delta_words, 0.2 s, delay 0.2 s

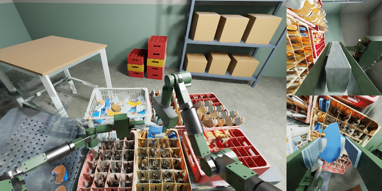R 94 570 462, -2 100 2, 39 2 -92, 49. L -9 602 510, 98 1 18, 1 -100 0, 12. Base. Camera 908, 0 62 79, 100 1 0

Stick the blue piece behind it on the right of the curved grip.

R right 1 down 15 near 1 tipaway 0 close 15 L right 0 tipaway 0 close 12 B500500500
